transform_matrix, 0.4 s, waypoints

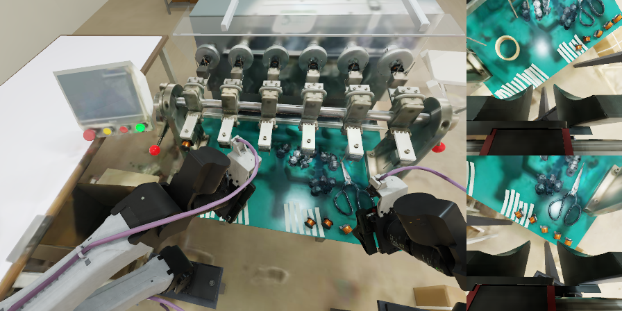R 182 -143 122, 57 32 -76, 50 -87 1, 59. L 186 176 181, 56 -42 -71, -59 -81 1, 46. Camera -11 98 680, 53 18 -83, 19 -98 -10
right matrix: 0.651 0.497 0.573 0.182 0.384 -0.867 0.317 -0.143 0.655 0.014 -0.756 0.122; gripper: 0.059
left matrix: 0.580 -0.589 0.563 0.186 -0.418 -0.808 -0.415 0.176 0.699 0.006 -0.715 0.181; gripper: 0.046

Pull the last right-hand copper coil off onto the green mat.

right matrix: 0.630 0.477 0.613 0.186 0.347 -0.879 0.326 -0.140 0.695 0.008 -0.719 0.141; gripper: 0.061
left matrix: 0.580 -0.589 0.563 0.186 -0.426 -0.808 -0.407 0.175 0.694 -0.004 -0.720 0.181; gripper: 0.047
